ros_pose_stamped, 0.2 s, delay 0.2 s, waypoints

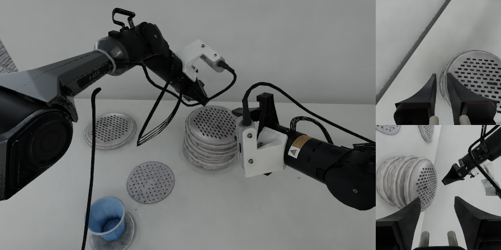R 348 -76 167, 79 49 -38, 32 20 93, 60. L 483 5 140, 32 -55 -77, -86 -51 1, 16. Camera 23 48 496, 70 -3 -71, -1 -100 3
right_pose: {position: {x: 0.3485, y: -0.0755, z: 0.1671}, orientation: {x: 0.403, y: 0.727, z: 0.486, w: 0.271}}
right_gripper: {position: 0.0596}
left_pose: {position: {x: 0.4833, y: 0.0053, z: 0.1399}, orientation: {x: 0.820, y: -0.463, z: 0.291, w: 0.169}}
left_gripper: {position: 0.0159}

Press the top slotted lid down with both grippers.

right_pose: {position: {x: 0.3479, y: -0.0762, z: 0.1614}, orientation: {x: 0.405, y: 0.730, z: 0.480, w: 0.269}}
right_gripper: {position: 0.0603}
left_pose: {position: {x: 0.4771, y: 0.0032, z: 0.1411}, orientation: {x: 0.822, y: -0.460, z: 0.295, w: 0.161}}
left_gripper: {position: 0.0165}
